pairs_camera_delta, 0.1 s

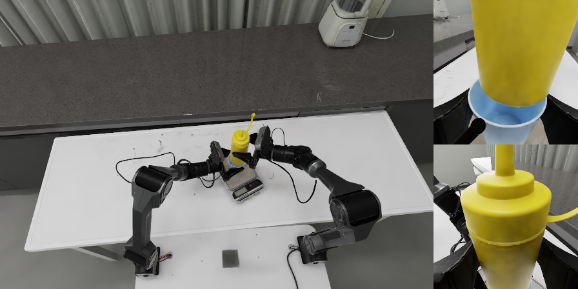R 79 7 916, -91 -15 39, 34 -81 48, 62. L 83 67 1025, 93 -15 33, 31 82 -49, 72. Camera 1018, -1 -51 -86

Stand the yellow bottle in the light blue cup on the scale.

R: position x=+0 y=+8 z=+15 rotation rx=-0.1 ry=+0.1 rz=+0.0 grip=-10 | L: position x=-1 y=+1 z=+1 rotation rx=-0.1 ry=-0.3 rz=+0.2 grip=-11
